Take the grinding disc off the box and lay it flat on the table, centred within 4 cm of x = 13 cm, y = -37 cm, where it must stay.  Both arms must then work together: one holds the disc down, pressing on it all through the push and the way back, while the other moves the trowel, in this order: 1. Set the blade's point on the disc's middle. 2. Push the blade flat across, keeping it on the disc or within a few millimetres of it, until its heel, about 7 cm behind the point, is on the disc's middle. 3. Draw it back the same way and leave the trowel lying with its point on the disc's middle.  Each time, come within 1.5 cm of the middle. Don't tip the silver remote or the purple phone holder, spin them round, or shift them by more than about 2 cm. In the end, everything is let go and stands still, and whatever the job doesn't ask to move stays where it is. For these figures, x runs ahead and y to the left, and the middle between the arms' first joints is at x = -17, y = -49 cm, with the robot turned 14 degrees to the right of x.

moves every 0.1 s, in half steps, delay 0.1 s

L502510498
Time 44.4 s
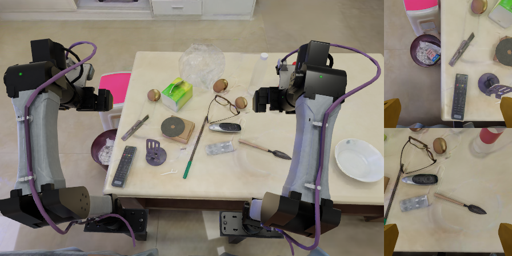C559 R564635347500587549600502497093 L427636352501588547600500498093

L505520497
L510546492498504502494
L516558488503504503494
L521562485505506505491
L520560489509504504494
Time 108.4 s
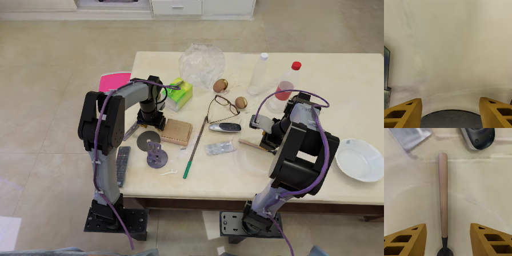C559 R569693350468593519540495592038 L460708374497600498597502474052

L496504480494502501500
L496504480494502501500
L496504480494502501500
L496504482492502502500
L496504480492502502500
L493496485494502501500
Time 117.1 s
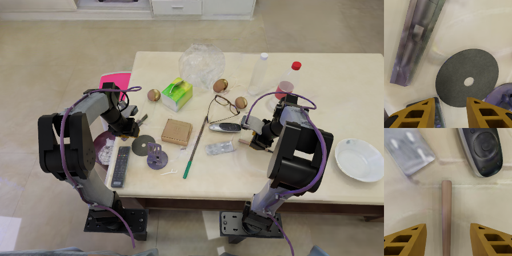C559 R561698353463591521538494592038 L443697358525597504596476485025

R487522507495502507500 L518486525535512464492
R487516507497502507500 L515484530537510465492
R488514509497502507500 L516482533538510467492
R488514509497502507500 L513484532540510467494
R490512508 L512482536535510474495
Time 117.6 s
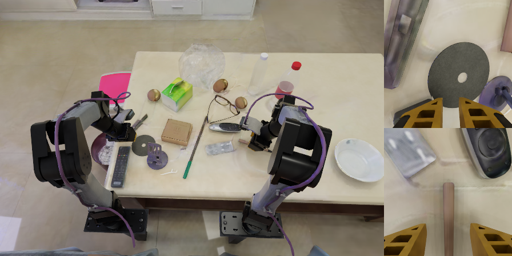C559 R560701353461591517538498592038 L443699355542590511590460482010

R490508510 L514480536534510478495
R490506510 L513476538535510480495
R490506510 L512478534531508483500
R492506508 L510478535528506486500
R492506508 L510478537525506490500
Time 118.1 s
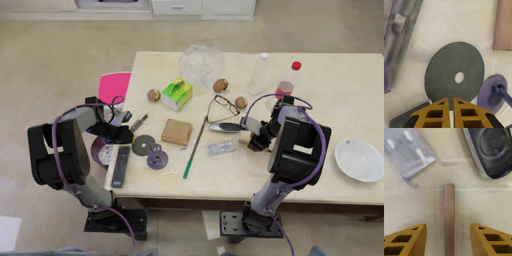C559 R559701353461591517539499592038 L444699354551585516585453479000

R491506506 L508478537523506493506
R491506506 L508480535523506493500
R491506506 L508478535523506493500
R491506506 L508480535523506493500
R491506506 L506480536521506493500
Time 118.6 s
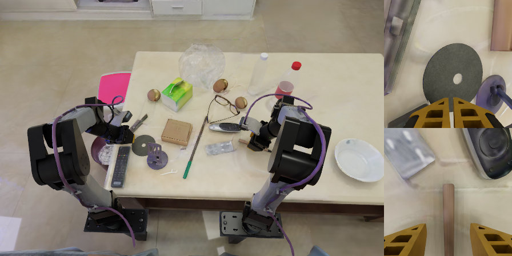C559 R559701353461591517539499592038 L444699354552584516585452478000

R491506506 L506480536521504495500
R493506506 L506480536521504495500
R495504503 L506480536521504493500
R496502501 L506480536521504493500
L506480536521504493500
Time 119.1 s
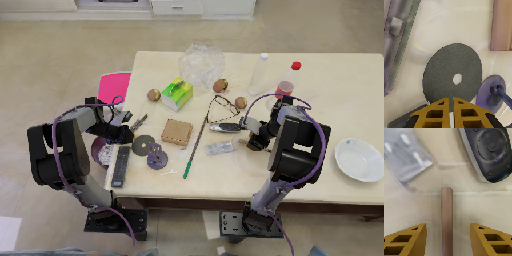C559 R559702354460590518539499592038 L444699354552584516585452477000

L506480536521504493500
L506480536521504493500
L505482532520504496500
L501484524516504497500
L500488518510502500500
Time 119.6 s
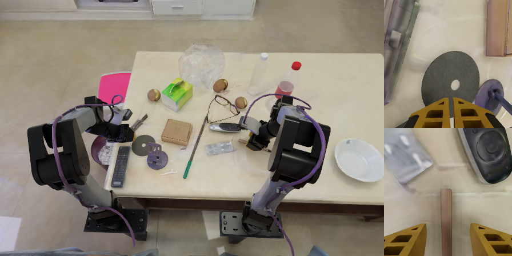C559 R558702354460590518539499592038 L445698357554582520583451474000

L499490515508502500500
L501490512506500501500
L500490510506500501500
L500492510
L500492510
L500494508
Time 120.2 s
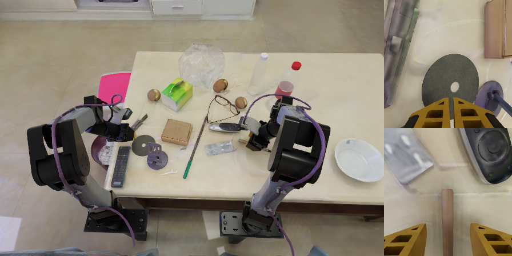C559 R558702354459590518539500592038 L445698357555581521583451473000

L500494508
L500494508
R500504500498500500500 L500494508
R500508500496500501500 L500494508
R500518500492500502500 L500494508
R500524500490500502500 L499494506
R502522502490500502500 L501494506
R503518505492500502500 L501496506
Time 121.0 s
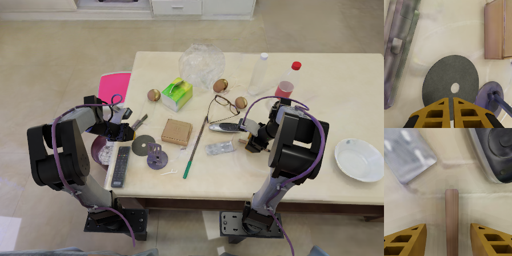C559 R558706353458590512539506592038 L445697358555581522583451472000

R504506509498500500494 L501496504
R506500511500500500494 L501496504
R506500509500500498488 L501496504
R506498507500500498488 L501496504
R505498505500500498488 L501496504
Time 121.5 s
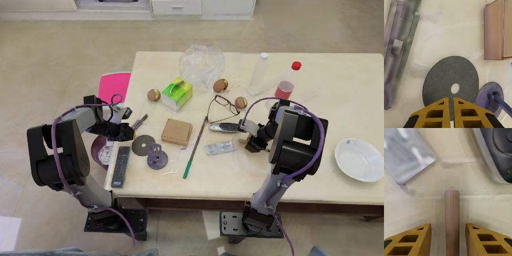C559 R557707353457589512539507592026 L445697358555581522583452472000

R505498505498500498488 L501496504
R507498505498500498490 L501496504
R507498505500500498492 L501496504
R507498505500500498493 L501496504
R507498505500500498495 L501496504
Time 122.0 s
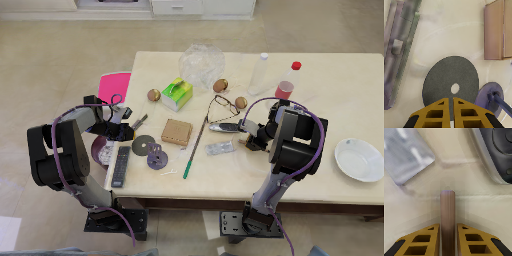C559 R557708353456589512539507592011 L445697358555581522583452472000

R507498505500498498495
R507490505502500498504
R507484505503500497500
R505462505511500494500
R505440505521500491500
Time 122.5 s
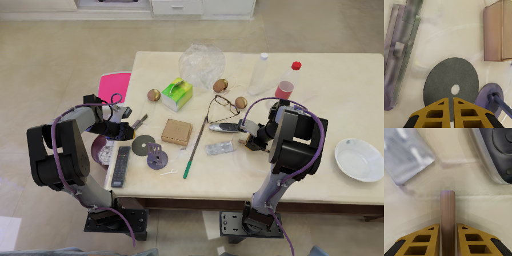C559 R557708353456589512539507592011 L445697359554581523583452472000

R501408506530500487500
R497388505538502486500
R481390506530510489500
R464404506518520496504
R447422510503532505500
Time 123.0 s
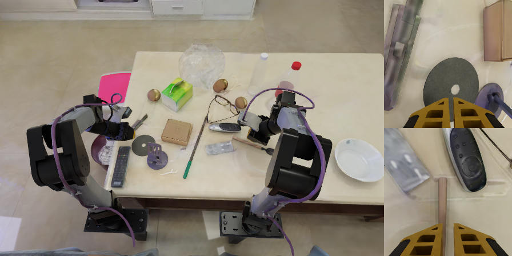C559 R555689356462587531540485590003 L445697359554581523583452472000

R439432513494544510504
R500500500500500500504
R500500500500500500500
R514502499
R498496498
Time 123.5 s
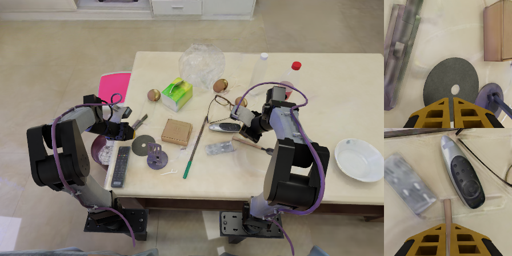C559 R549687357461587531547490587000 L445697359554581523583452472000

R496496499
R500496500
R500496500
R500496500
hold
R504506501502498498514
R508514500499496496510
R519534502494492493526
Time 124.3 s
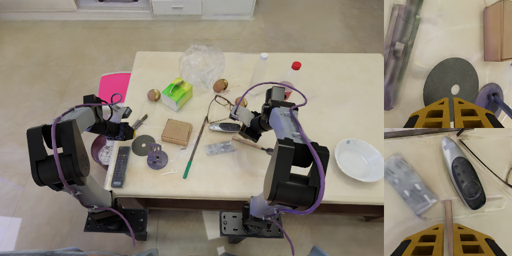C559 R548687357461587531547490588008 L445697359554581523583452472000

R527546500492490490518
R527542502495488489510
R530534506497490488508
R532528507499492488508
R532526507499494488505
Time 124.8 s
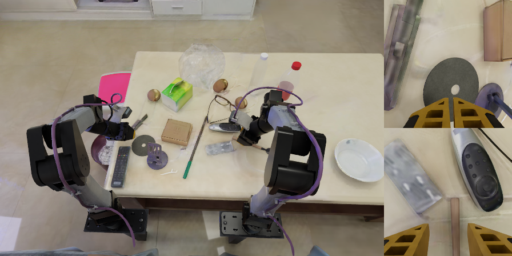C559 R549696355459589521542498591036 L445697359554581523583452472000

R531516510501496487500
R529512510504498489500
R527512510502498489500
R527514510502498491500
R526514508500498492500
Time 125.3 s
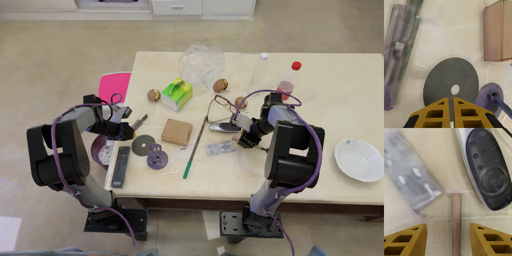C559 R550700355459590517540501591037 L445697359554581523583452472000

R527510510502498491500
R525508511502498491500
R523502513504498491500
R523498513504500491500
R524496515506500490500
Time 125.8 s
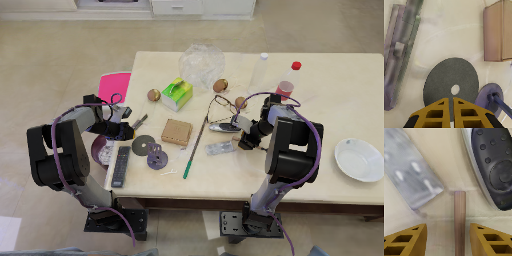C559 R550702354459590515540503592037 L445697359554581523583452472000

R524494515506500490500
R524494515506500490500
R523494513506500490500
R524494515506500490500
R523494513506500490500
R523494513506500490500
R524494515506500490500
R524494515506500490500
R524494515506500490500
R523494513506500490500
R533496517506500489500
R535498521505500487500
R536498523505498487500
R531498518506498489500
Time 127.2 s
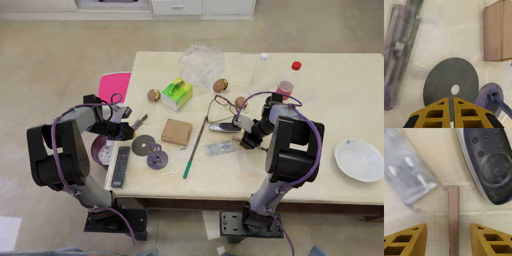C559 R553702356461591516541502591037 L445697359554581523583452472000

R523498513506498490500
R519496510504498491500
R510496508503498493500
R503496505503498497500
R498496502502498500500
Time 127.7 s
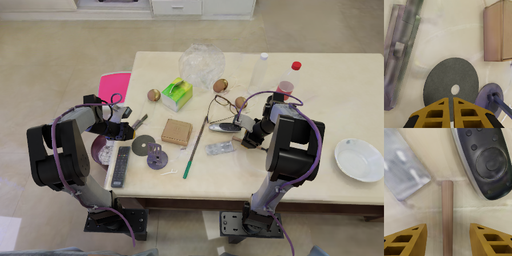C559 R554702357462591516541500591037 L445697359554581523583452472000

R496498501
R496498501
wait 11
R500496500
R500502500498500500500
R500508500
R500514500494500501500
R500520500492500502500
R500524500490500502500
R500528500490500502500
R502528502490500502500
R503522503492500502500
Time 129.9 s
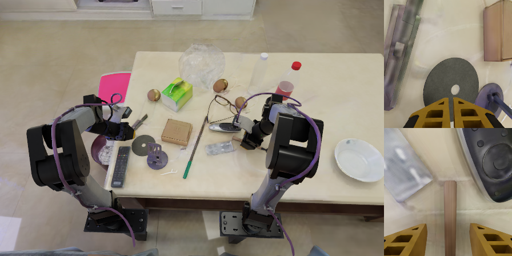C559 R554705356462591513540504592037 L445697359554581523583452472000

R503520505492500502500
R504512507
R504508509
R504506509
R504504509
